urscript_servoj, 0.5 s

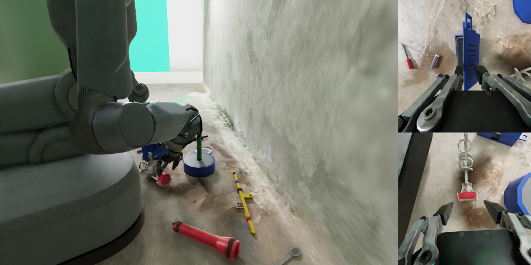R joints -72 66 -6 100 -45 -14 -67, 185 -15 78, -10 42 -90, 97 25 0, 74. L joints 37 -25 57 -106 -93 21 -38, 240 276 76, 17 -4 -99, -19 -98 1, 25. Camera -104 -749 558, 49 79 -36, 85 -52 0
servoj([-1.2580, 1.1493, -0.1095, 1.7402, -0.7923, -0.2509, -1.1767]) # right
rq_move(70) # right
servoj([0.6394, -0.4292, 0.9965, -1.8564, -1.6212, 0.3666, -0.6587]) # left
rq_move(193) # left

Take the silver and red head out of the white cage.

rq_move(68) # right
servoj([0.6261, -0.3678, 0.9958, -1.8351, -1.6010, 0.3799, -0.5816]) # left
rq_move(105) # left
